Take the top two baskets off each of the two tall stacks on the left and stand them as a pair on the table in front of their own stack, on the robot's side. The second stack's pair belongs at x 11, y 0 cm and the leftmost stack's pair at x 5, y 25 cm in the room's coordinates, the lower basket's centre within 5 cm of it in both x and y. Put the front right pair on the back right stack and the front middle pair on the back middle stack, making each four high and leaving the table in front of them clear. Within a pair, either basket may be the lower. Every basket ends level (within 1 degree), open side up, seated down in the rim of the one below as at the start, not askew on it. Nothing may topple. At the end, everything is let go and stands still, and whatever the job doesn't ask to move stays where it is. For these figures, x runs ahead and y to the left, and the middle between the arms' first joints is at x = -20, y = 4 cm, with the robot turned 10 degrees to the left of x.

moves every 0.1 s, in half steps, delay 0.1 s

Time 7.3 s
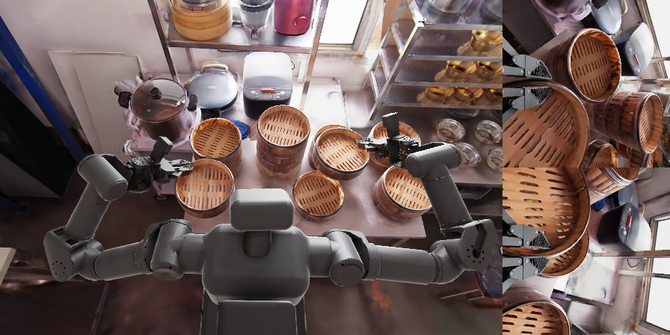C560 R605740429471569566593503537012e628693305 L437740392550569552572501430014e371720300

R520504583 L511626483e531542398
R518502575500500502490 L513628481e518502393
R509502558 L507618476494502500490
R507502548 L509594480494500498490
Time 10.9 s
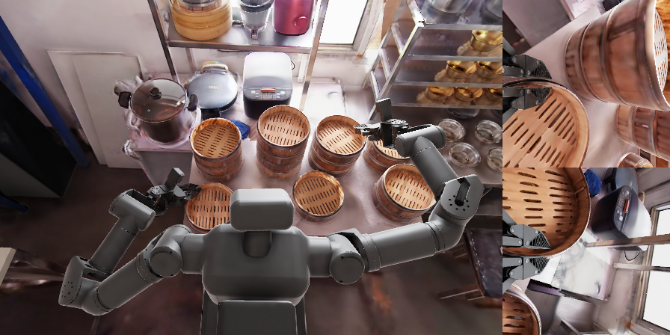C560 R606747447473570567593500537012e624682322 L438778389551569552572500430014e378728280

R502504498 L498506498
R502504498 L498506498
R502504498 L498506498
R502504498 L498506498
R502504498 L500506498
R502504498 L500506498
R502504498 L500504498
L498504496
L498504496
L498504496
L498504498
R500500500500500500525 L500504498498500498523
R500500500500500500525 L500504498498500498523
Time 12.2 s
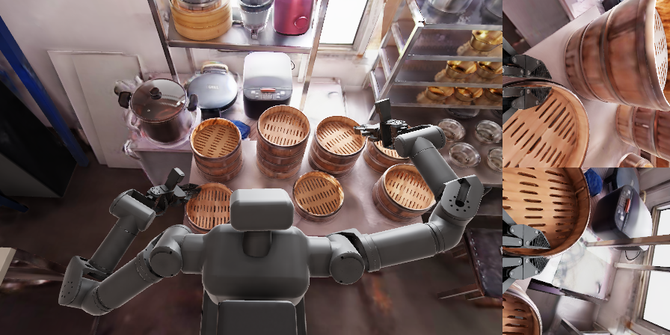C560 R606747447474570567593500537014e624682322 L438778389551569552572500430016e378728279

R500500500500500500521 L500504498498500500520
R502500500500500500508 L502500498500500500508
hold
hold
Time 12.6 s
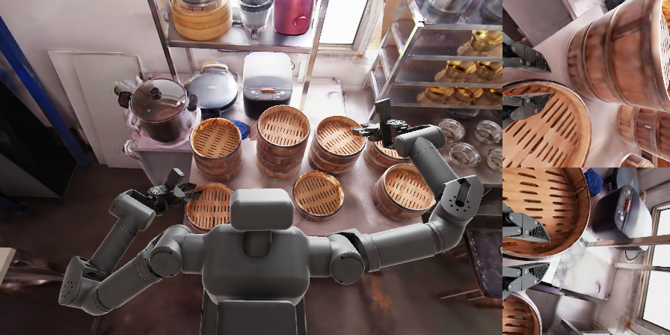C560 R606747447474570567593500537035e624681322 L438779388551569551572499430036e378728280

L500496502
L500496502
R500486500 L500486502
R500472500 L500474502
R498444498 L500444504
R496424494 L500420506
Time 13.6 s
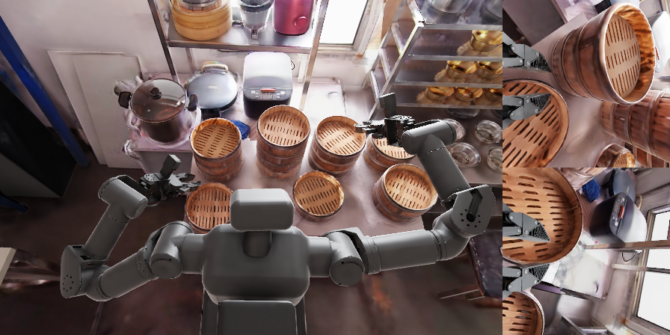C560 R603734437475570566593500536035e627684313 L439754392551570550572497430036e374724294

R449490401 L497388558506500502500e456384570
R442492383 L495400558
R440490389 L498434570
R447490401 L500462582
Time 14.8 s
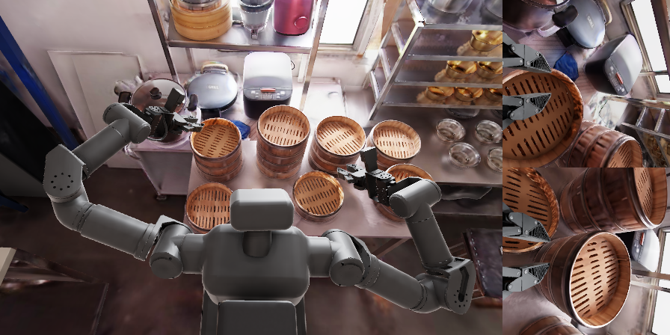C560 R585754398474569568593499536035e623719281 L442733444551569552572500430036e379668335

R491562490 L504502544
R491542490 L504500530
R496520496 L503498514
R496510494 L504496504
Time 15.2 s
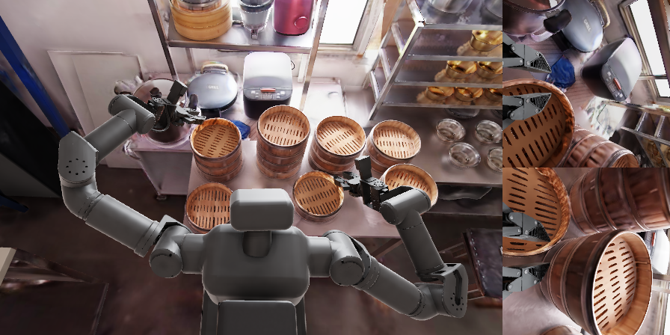C560 R584763397474569567593500536035e621722278 L442733450550569551572500430036e383665341

R498504496 L504496500
L504496500
L504496500
L504496500
L502496500
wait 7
R500516500 L500518502
R502532498 L500534502
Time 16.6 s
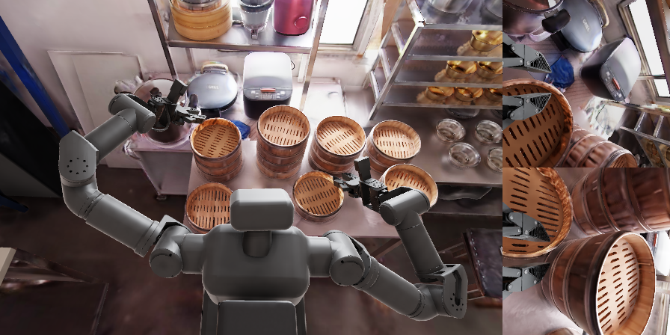C560 R584764397474569567593500537035e620722277 L443733450551569552572499430036e383666342

R498560494 L498562500
R500576494 L496578500
R498568492 L496572496
R498548494 L496550496
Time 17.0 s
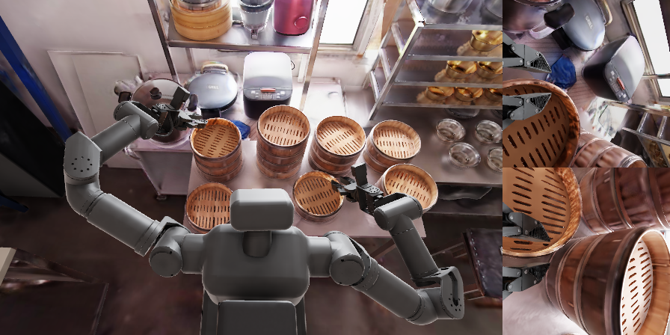C560 R584776396474569567593500537035e619723274 L443745451551569552571499430036e383669344

R498522498500500500465 L498524498500500502464
R500508498500500500465 L496512498500500502464
R500502498500500500475 L496506498500500502474
R500500500500500500487 L498506498498500500487
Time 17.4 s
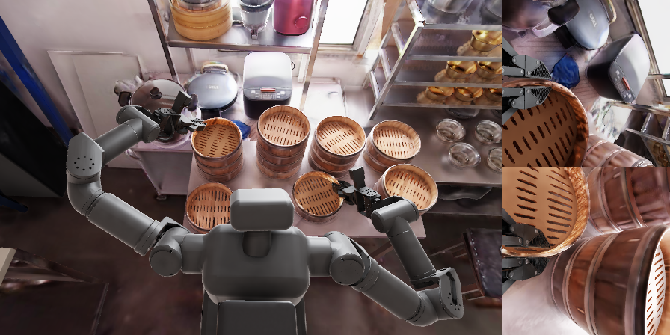C560 R584778396474569567593500537014e618724274 L443747451551569552571500430014e383671344

R500500500500500500487 L498506498500500500487
R500500500498500500487 L498504500500500500487
L498504500
L498506498
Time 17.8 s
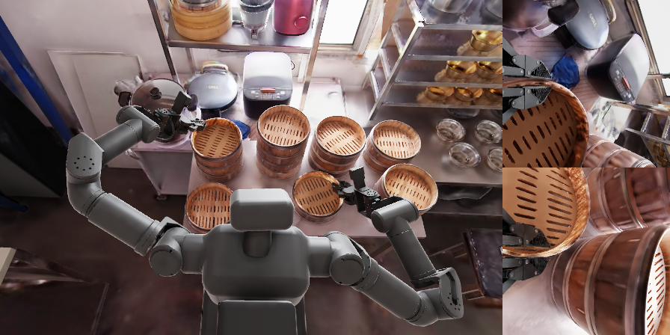C560 R584778396474570567593500537014e618724274 L443747451551569552571500430014e383671344

L496506498
L496504500
L496504500
L498506498
L498506498
L498504500
L498504500
L498506500
L498506498
L496506498
L496504498
R500490500 L496496500
R500480500 L498488500
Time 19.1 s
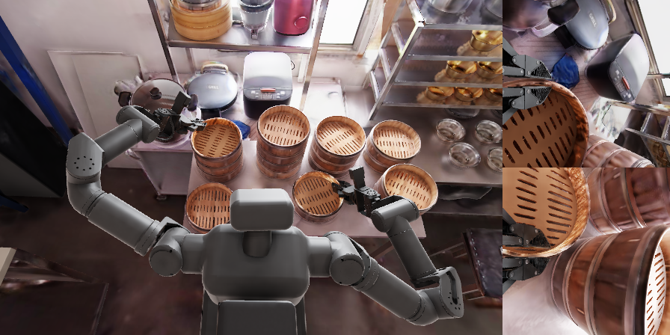C560 R584778396474570566593500537014e619723274 L443747451551569551571500430014e383671344

R498456498 L498472500
R494436498 L500456502
R496400502 L499452484
R500374506 L498458466
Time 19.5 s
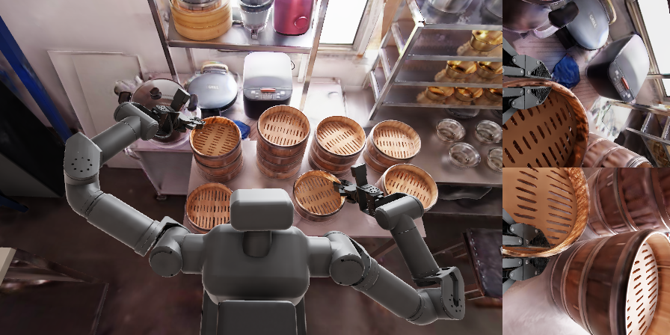C560 R583769393473572564593502536014e620721276 L443741449550570551571500430014e381670341

R503352514508500498490 L495474452
R505348514508500498490 L495486446500500498490
R509358516508500498490 L493496434
R509372514506500498490 L492496426
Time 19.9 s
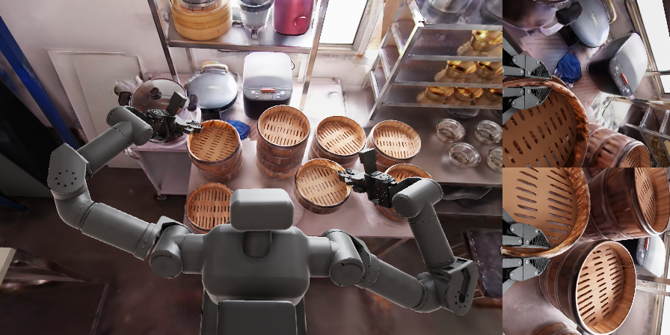C560 R583742394473571565593501537014e625714284 L441739437551570550571499430014e375674331

R515396519 L493498406500500496490
R522410531 L492496390
R537438548e511444527 L494494388500500494490
R547460560502502502490e507452526 L498488392
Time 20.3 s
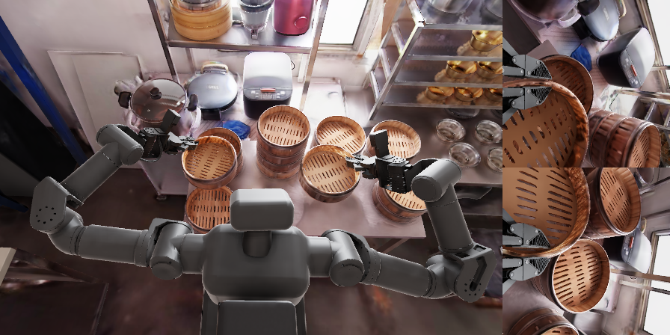C560 R587725399473570566593500538014e628703292 L438741415552571548572496430014e368690316

R560488577500502504490 L497486410
R565498591 L496486426504500496490
R564506607498500504490 L495500436e513568449
R556508617 L497514438e515556443
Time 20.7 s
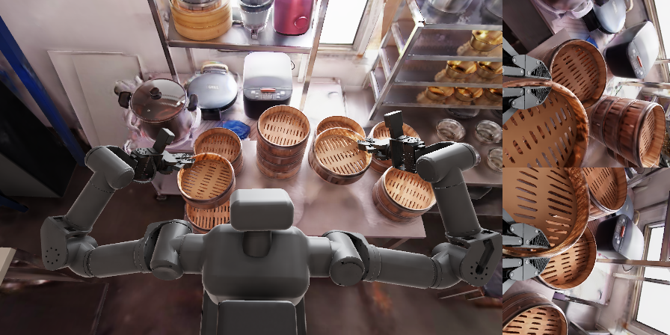C560 R599723417471569566593503537014e629693301 L438740398553569549571495430014e369713304

R546510620496502502490 L493544452
R536512616 L496558468500500498490
R525510599498500502490 L501560482
R518510579 L505558488e508506458
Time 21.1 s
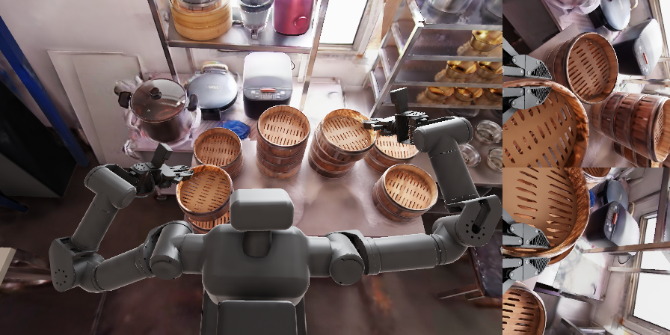C560 R607724440470570565593505537014e626682316 L436749392553569550572495430014e372722294

R513508553 L506544492e502494470
R508504536 L501532490
R503502516 L502512496
R500498506 L504506498
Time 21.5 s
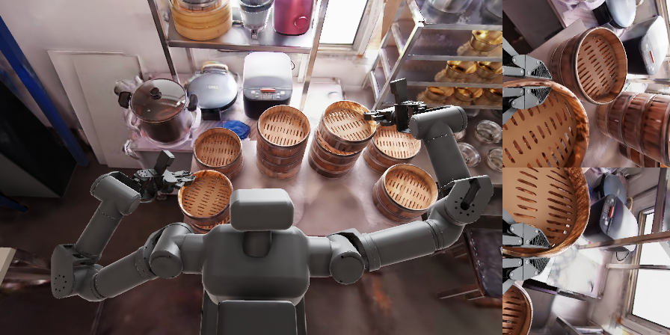C560 R609726447470570565593506537014e623678324 L436756391553569549571494430014e373723289

hold
R498496502
R498498502
R498498502
R498496502
R498496502
R498496502
R498496502
R498496502
R498496502
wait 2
R498512502498500504490 L498514500498500498490
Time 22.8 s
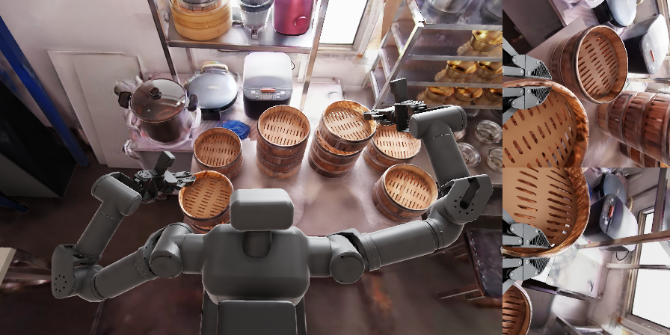C560 R609725447470570565593506537014e623678324 L437756391554569549571494430014e373723289

R498526502 L498530500496500496490
R500532500 L500530496496500496490
R500526496 L504522494
R496518494 L506512494
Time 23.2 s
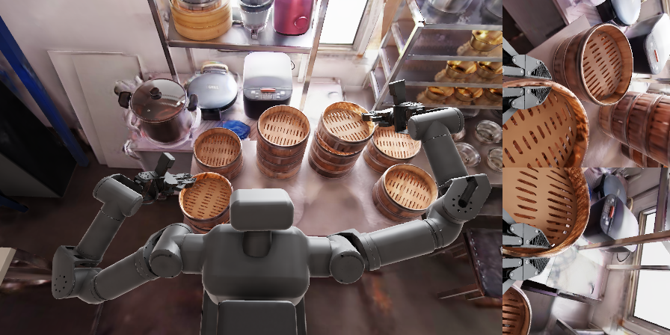C560 R608729448469570565593507537014e623679325 L436761391554568548571492430014e374723287

R494514494 L510508491
R492512494 L510506491
R492510494 L509506489
R492510494500500498490 L508506492502500502490
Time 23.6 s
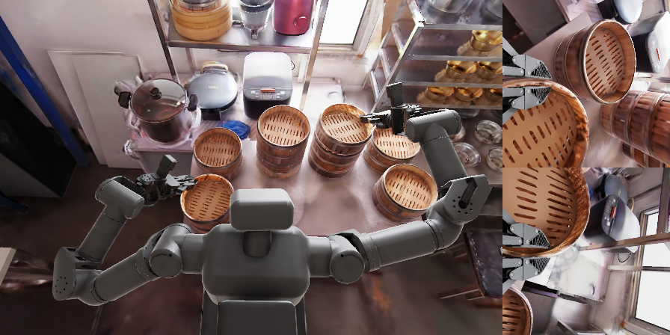C560 R607731447469570565593507537014e623680324 L438762389555569548571492430014e374724286

R494508494502500496490 L508504494504500504490
R492506494504500492490 L508504494506500508490
R494504494503500488490 L506504494509500510490
R494502496502498494490 L504504494504502506490
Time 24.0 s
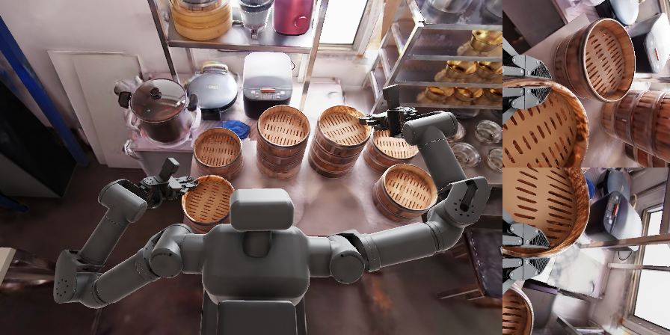C560 R606732447474570566593500536014e624680323 L439762389551568552572499430014e375725284

R496500496 L502504496
R498502496 L500504496
R498502498 L500502496
L500502496
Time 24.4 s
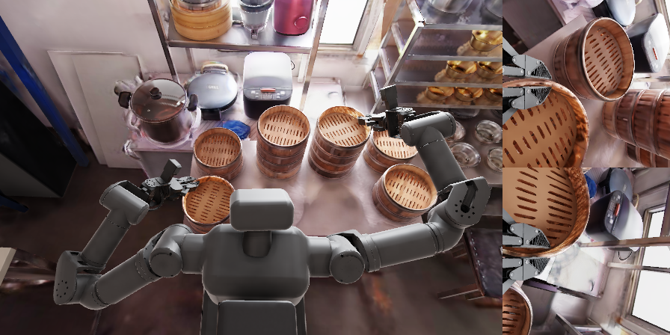C560 R606732447474570566593500537014e624680322 L439762389551568552571500430014e375725284

R498502498 L500504496
R498502498 L500504496
R498502498 L500502496
L500502496
L500504496
L500504496
L500502496
L500502496
R500502498500500500523 L500504496498500500523
R500502498500500500523 L500504496498500500523
R502502500500500498520 L500502498498500500520
R506502502500502498508 L500502498498500500508
R506502502
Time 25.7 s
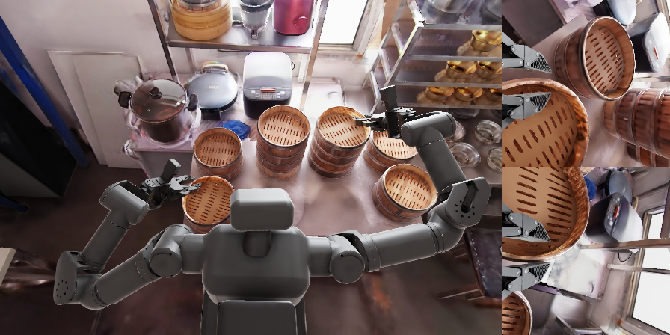C560 R605732446473570566593501537036e624680322 L439762388551569552571500430035e375725284

R506502502
R506502502
R506502502
R506488502 L500488500
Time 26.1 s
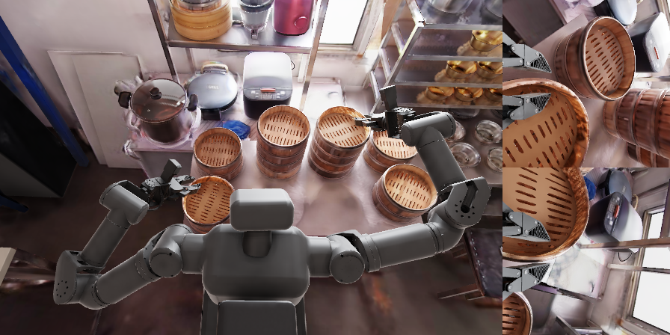C560 R605732446473570566593501537036e624680322 L439763388551569551571500430035e375725285

R504474500 L500474500
R504444500 L500444506
R506426498 L502424508
R523430487504504500500 L516420529506500502500
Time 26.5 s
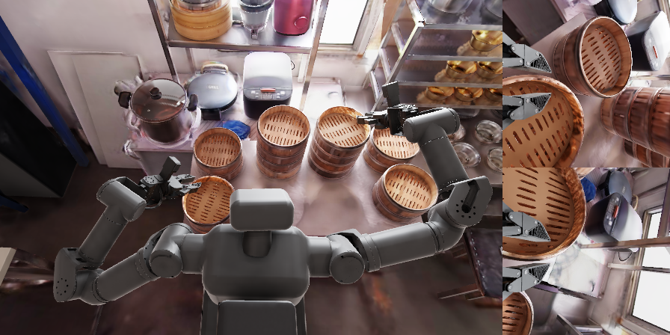C560 R606724445474571565593501537036e624679321 L440754387552570550571498430035e373721290

R541448472504508500500 L528428543506498502500e464426576
R556474455502512500500 L547446550e464394582
R557486451502512500500 L555458555
R571502436502516500500 L569460562
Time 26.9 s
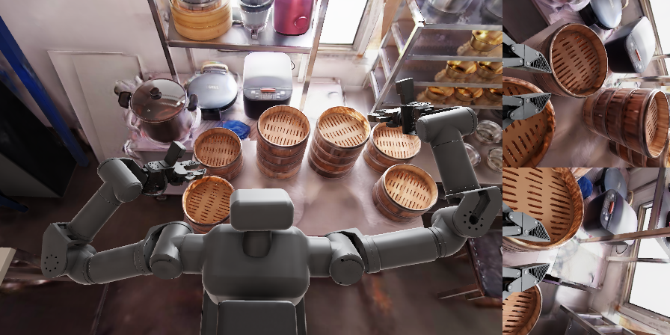C560 R615718438478570568595500530036e626681315 L449742397551568552572500430035e369704306

R584514425502518500500 L580454572
R590530421502520502500 L584454578498498504500
R588540421502520502500 L584456580
R588546419502520500500 L586456582
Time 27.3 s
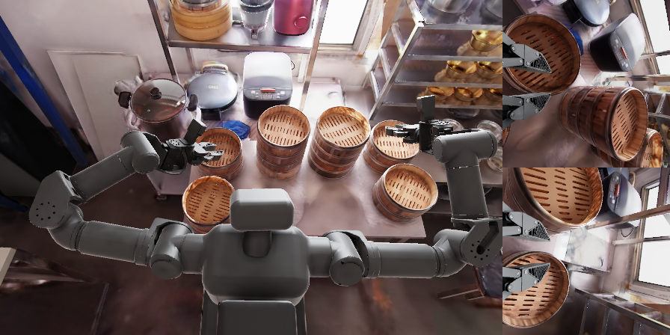C560 R633724422488570570599500517036e629692302 L467732412550569552572499431035e374674327

R586546419502518502500 L588450581
R586548419502518502500 L590448581
R588552419500520502500 L592448581500500500500
R588554417500520502500 L595458585
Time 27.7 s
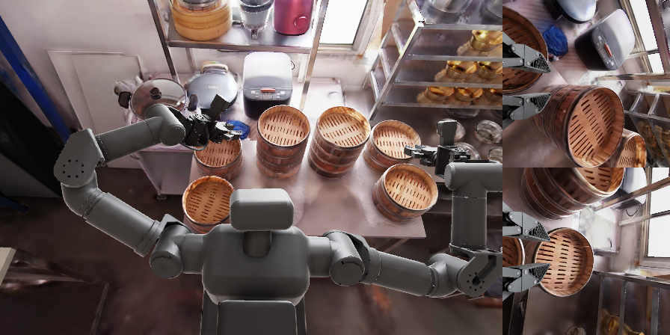C560 R651733406497570572600500504036e628704289 L484722429549570552573500431035e392656344

R590552417500518500500 L599466587502498500500
R584550421500518500500 L594482581
R578548426500518500500 L590492575
R565540439500514500500 L571500562
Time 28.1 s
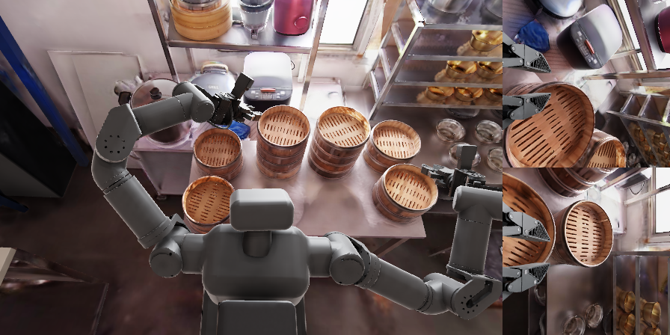C560 R668743391506569572600500492036e624711279 L503717445549569553574500432035e412651356

R553534447500512502500 L559500549
R534522466500508502500 L538500532
R525516477500506500500 L527500519
R512506491 L512500507
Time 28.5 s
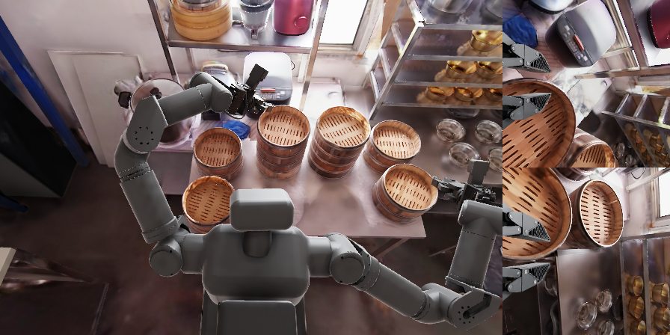C560 R675747384510569572599500486036e622713274 L511717453548569553574501432035e423651362

R506504494 L508500502
L504500498
L504500498
L504500498
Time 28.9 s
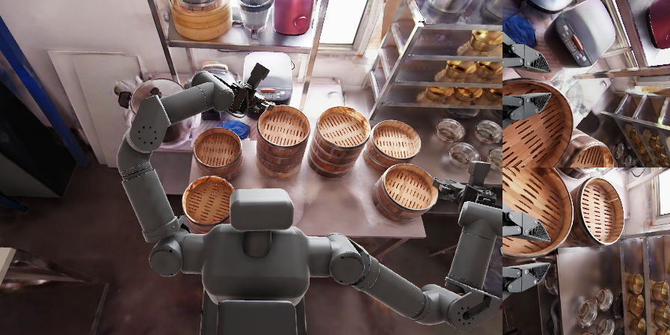C560 R676748383510569571599500486036e622713273 L512717453549569553574500432035e424652363

L504500498
L504500498
L504500498
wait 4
R498518502 L498516502
R498534502 L494534504
R496560500 L492560504
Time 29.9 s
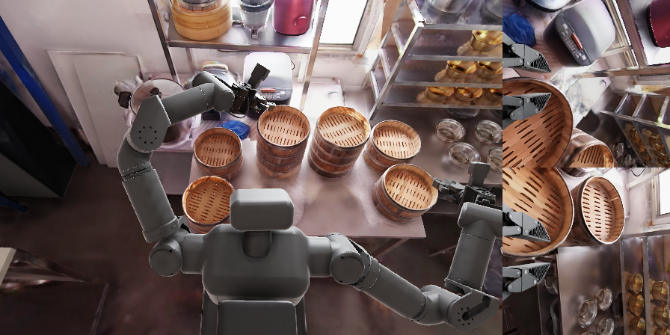C560 R676751384511569572599500486036e622714273 L512719453550569553573500432035e424653364

R498574500 L488578507
R498566498 L490568503
R498546498 L492548500
R500520500498500500464 L496520502498498500465
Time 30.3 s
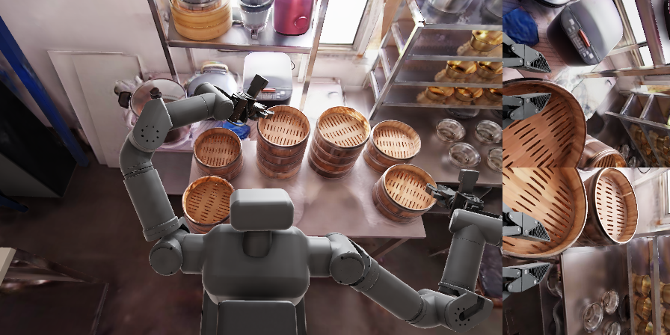C560 R675762384510569572599500486036e620717271 L511731454549569553573500432035e423658366

R500508500498500500464 L494510500498498500465
R500502500500500500474 L496502502500498500474
R498500502500500500487 L496502500500498500487
R498500502500500500487 L496502500500498500487
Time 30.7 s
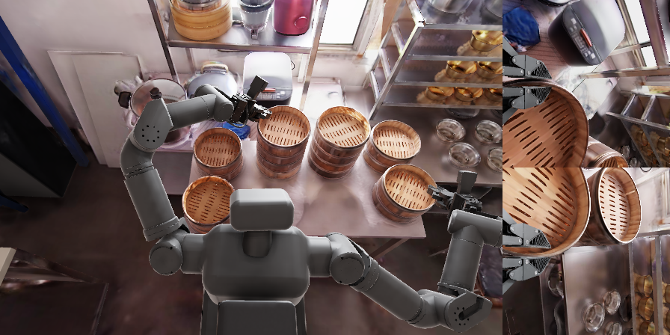C560 R676763383511569571599500485014e620718271 L511732454549569553574499432014e422659367

R498500502500500500487 L498502500500500500487
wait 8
R498494500 L498490500
R498488500 L498480500
R500476500 L500460498
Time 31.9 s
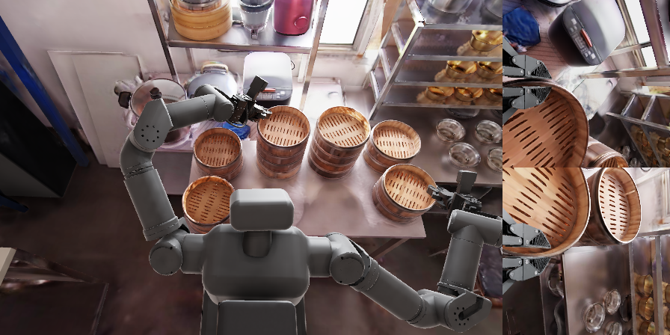C560 R675763383511570571599500485014e620717272 L510732454548570552574500432014e422658366

R502466502 L504440496
R504448502 L511442473504504498490
R502436502 L515456451504506498490
R504426506 L517476433500508498490
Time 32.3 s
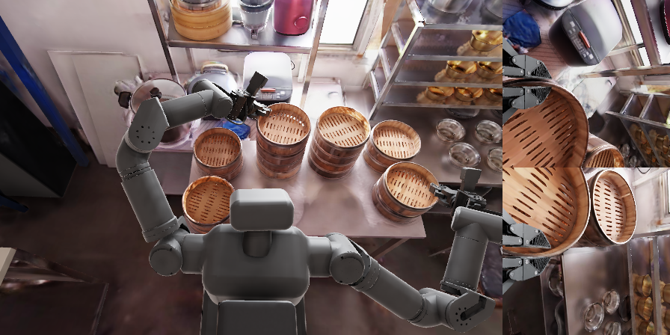C560 R675755383510570571599500485014e621715273 L510725449549570552573500431014e420654363

R504424506 L520480429502510498490
R505430518 L523484407502512498490
R505436528 L526486384502514498490
R506454544502500500490 L527486372502516496490
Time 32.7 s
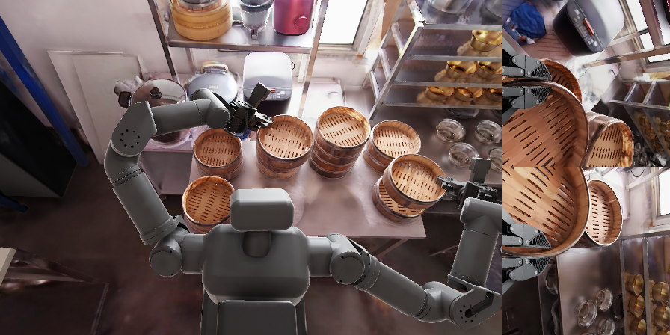C560 R675743386510570570599500486014e624710277 L513725430552571548567500426014e413652359

R507464554 L527484372502516496490e457500474
R505484562502500502490 L524488385500514498490
R506492568 L525490399500512498490
R508498582500502502490 L520510421502510498490
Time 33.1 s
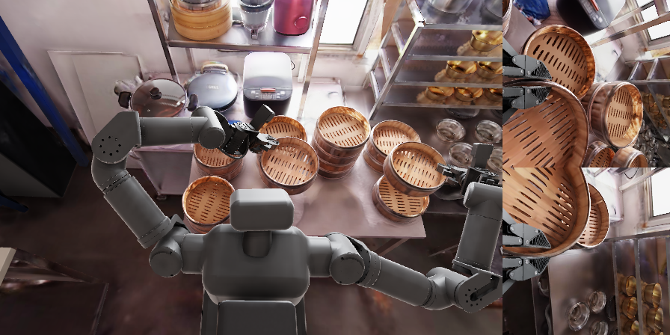C560 R676739398509570571599502486014e627704287 L517725407557571542560499420014e406653355

R507498594 L517530433502508498490
R507498600500500502490 L510560455
R509502598 L507578472500504498490
R513502593500500500490 L503606482
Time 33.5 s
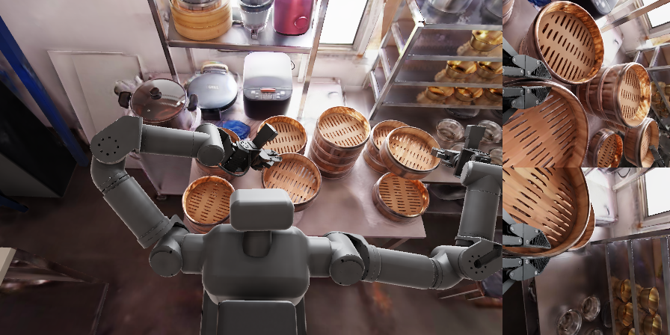C560 R676739418507569572599505486014e629694302 L519735398560569541557500418014e406658358

R513506587 L503624482
R512510573498502500490 L501632480
R509510564 L503626480e514588543
R509508550 L503604486496502500490e512578533
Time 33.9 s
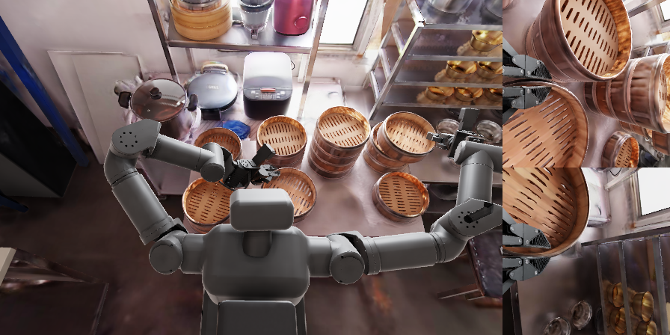C560 R677740434507569572599506485014e626685318 L520759395560569541556500417014e408670366

R506506542 L503584490
R505504528 L504550496
R505502518500500500490 L502532498
R504500508 L504510502
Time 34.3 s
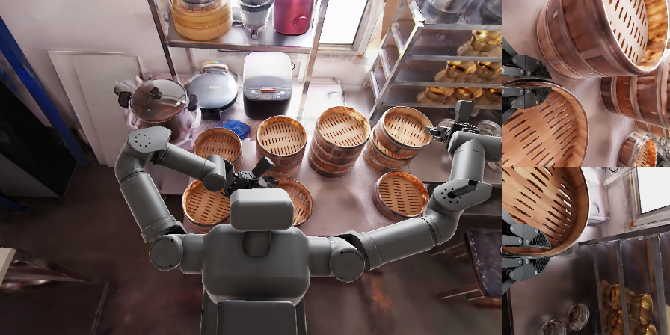C560 R677741440507569572599506485014e622683328 L520772393560570539555499417014e409680370

R504498502 L504500504
L504494504
L504494506
R502496502 L504494506
R502496502 L504494506
L504494504
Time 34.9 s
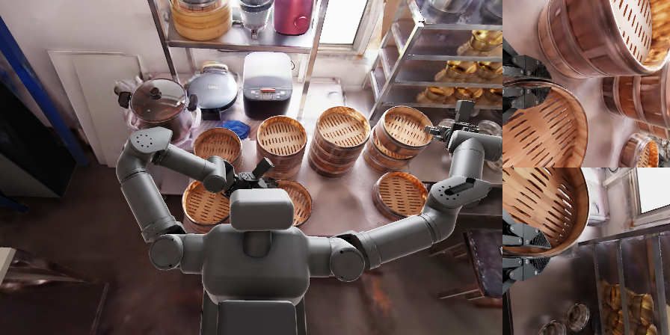C560 R678741440507569572599506485014e622683329 L519773393560570539555499417014e410681370

L504494504
L504494502
L504494502
L504494504
L504494504
L504494502
L504494502
R500516500500500504490 L504498502
R500530498 L504502504
R500532496 L504510502
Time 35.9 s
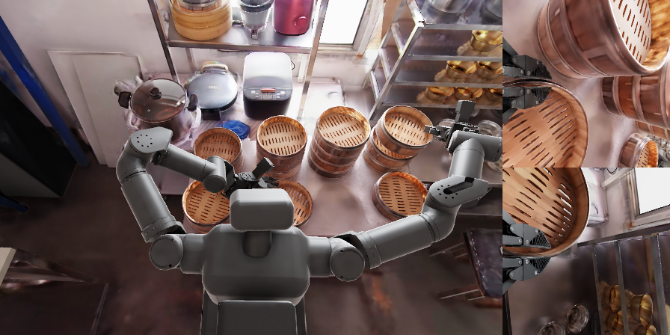C560 R678743441506569572599507486014e622684330 L520773393560570539555499417014e410682370

R498522498 L502516502
R494514500 L502516502
R490510501 L502514504
R488508499 L502508502
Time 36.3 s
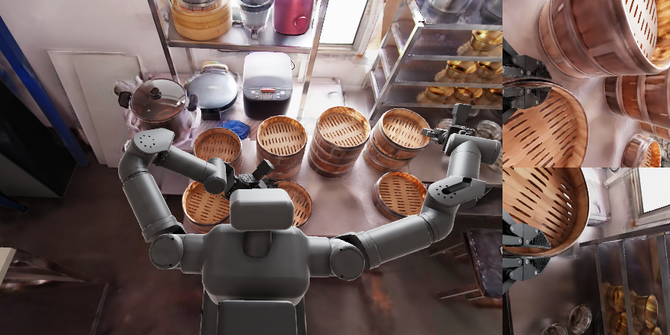C560 R677746441506569572599507485014e622685329 L520777393560570539555499417014e411684371

R488506501 L502508502
R492504500 L502506502
R492504500500500496490 L502506502
R494502500497500490490 L502504502
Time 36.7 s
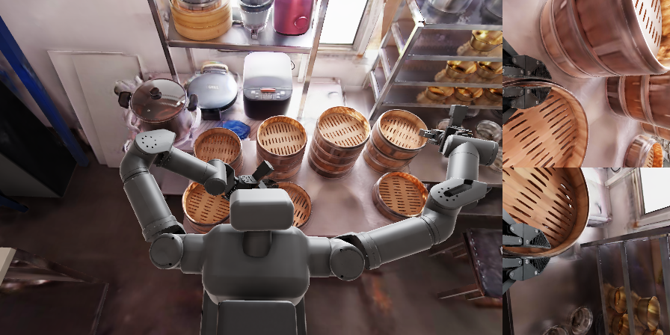C560 R675747441507569572599505485014e623685328 L520778393560570539555499417014e411685371

R492502500497500486490 L502504502
R494502498500500492490
R496500498
hold
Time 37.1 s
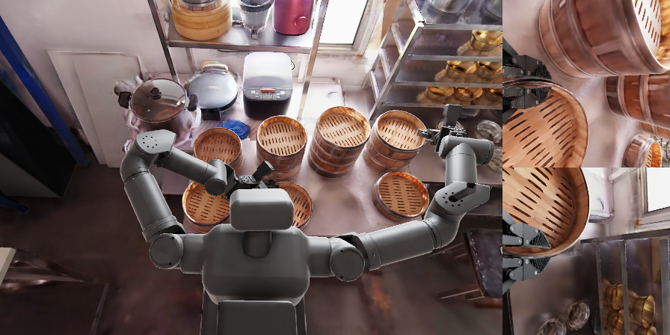C560 R675747441511569571599499485014e624685325 L520778393561569539555499417014e411685371

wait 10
R500502500500500500523 L498504502500500502523
R500502500500500500523 L498504502500500502523
R500502500500500500520 L498502502500500500520
R500502498498500500508 L498502500500500500508
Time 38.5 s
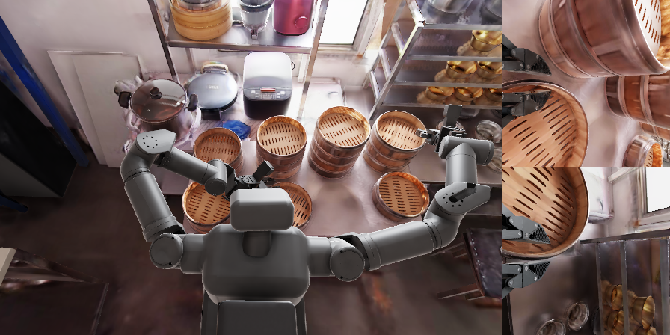C560 R674747441511569571599500485034e624685325 L520779393561569539555499417034e411685371

hold
hold
hold
hold
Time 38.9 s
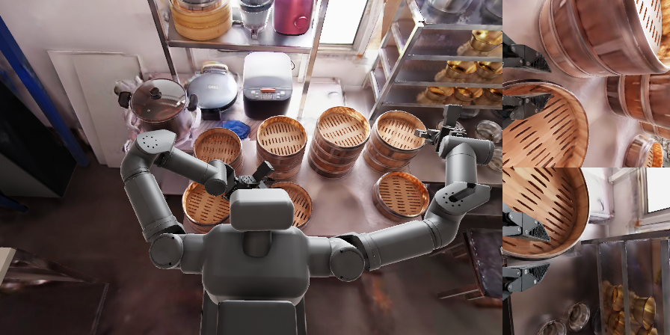C560 R674747441511570571599500485036e624685325 L520779393561569539555499417035e411685371

R502490500 L500486500
R502480500 L500472500
R500456500 L502436502
R500438500 L502408504
R499432488 L505376512
